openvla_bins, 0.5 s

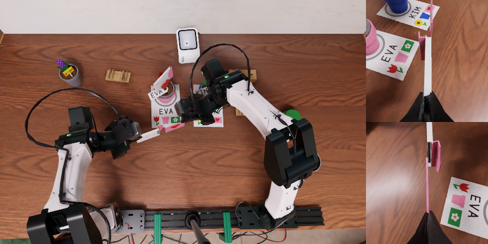R 5 -3 834, -68 47 56, -37 -88 29, 1. L -147 50 814, 69 -6 72, 37 88 -29, 6. Camera 926, 3 -33 -94

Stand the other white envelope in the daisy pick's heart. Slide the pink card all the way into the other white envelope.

127 128 128 128 128 128 0 136 128 128 126 128 128 0
